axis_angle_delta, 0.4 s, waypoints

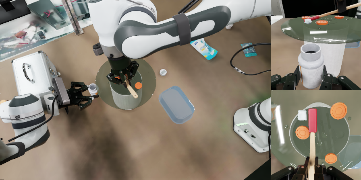R 394 -44 244, -30 -2 -95, 3 -100 1, 13. L 479 84 138, -7 -92 -38, -100 8 -1, 45. Camera 115 84 880, 34 -21 -92, -50 -86 1

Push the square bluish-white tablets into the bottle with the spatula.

right position: 0.0 0.0 0.0; gripper: 0.0
left position: 0.9 -1.0 -0.7; rotation: -0.52 0.32 0.79 1.8; gripper: 0.6
